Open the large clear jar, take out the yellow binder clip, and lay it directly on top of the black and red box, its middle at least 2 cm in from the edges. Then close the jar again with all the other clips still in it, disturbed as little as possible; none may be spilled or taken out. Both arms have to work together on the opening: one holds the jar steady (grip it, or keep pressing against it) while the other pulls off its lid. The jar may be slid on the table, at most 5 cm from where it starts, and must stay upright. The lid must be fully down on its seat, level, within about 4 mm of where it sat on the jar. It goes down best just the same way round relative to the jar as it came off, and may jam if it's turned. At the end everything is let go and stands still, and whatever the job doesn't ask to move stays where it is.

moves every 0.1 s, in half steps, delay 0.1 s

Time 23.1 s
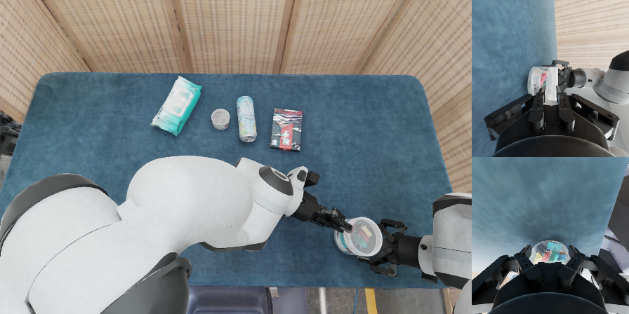C568 R589706268445580524459499409081e567555227 L573688274587534463532406488022e464574250

R528524496 L508516506495500478490
R530524496502502498490 L510520507495498480490
R532524498 L512520509497498482490
R530524500504502498490 L512524509497498482490
R528524502504502500490 L514528509497496480490
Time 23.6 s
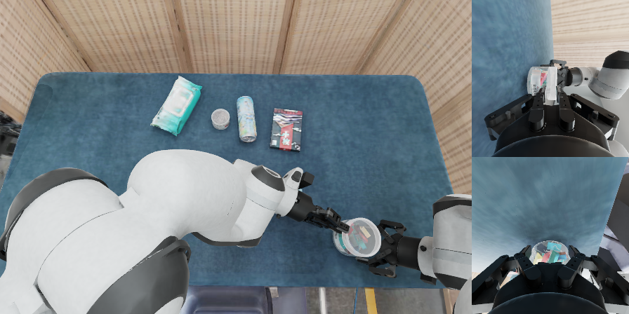C568 R589707267443579524459498409081e568555228 L572689274588526461525404491022e463577253

R526524501 L514530509497496480490
R526524503504502500490 L514530509497496482490
R526524503 L516528509497496486490
R526524503 L518526509499496488490
R526522503 L518524507501496490490
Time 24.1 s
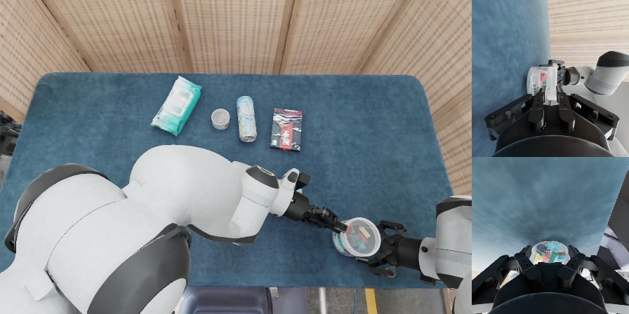C568 R589707267441577525459498409081e569556229 L571690274590520460519402494022e463580256

R526522503502502494490 L518524507500496492490
R526522503502502494490 L518524507500496492490
R526522503502502494490 L518524507500496492490
R526522503502502494490 L518524507500496492490
R526522503502502494490 L518524507500496492490
R526522503502502494490 L518522507502496492490
R524522503 L516522507500496494490
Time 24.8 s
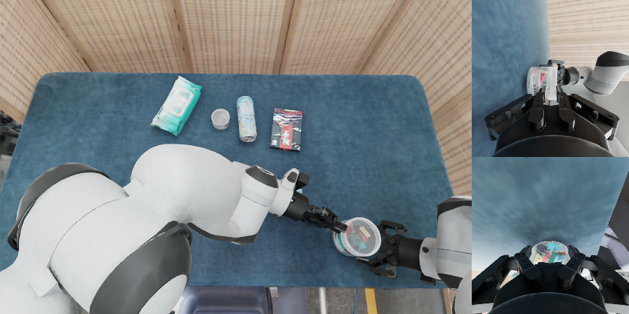C568 R589707268441577525459498409081e569556229 L572691274590518460517402493022e463581256

R520522501 L514520505500496496490
R500500500500500500490 L500500500500500500490
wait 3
R500504500498500498490 L496500500502498504490
R500508500498500494490 L492498500504496506490
R502512500496500492490 L488498501504496508490
R502516502495500490490 L484496501505496510490
